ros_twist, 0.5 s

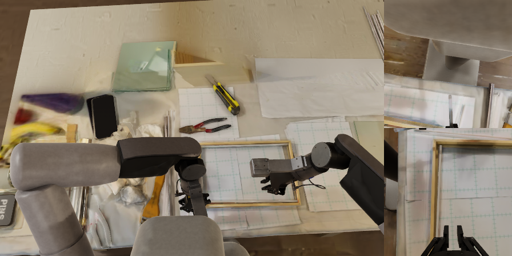R 269 -232 88, 1 42 -91, 100 -3 0, 13. L 209 -21 61, -25 -5 -97, -19 98 0, 5. Camera 8 -13 1038, 44 -1 -90, -5 -100 -1

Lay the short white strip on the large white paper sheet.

right_twist: {linear: {x: 0.056, y: 0.049, z: 0.062}, angular: {x: 0.53, y: -0.51, z: 0.10}}
right_gripper: {position: 0.028}
left_twist: {linear: {x: 0.112, y: 0.060, z: 0.015}, angular: {x: -0.13, y: -0.37, z: -0.55}}
left_gripper: {position: 0.000}
